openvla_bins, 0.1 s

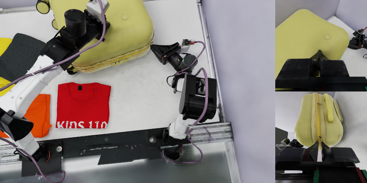R 77 -205 821, -60 -77 22, 3 25 97, 9. L -116 -267 697, 51 -68 52, 83 54 -10, 0. Camera 885, 0 -20 -98

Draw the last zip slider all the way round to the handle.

129 126 128 128 128 128 22 128 128 128 128 128 128 0
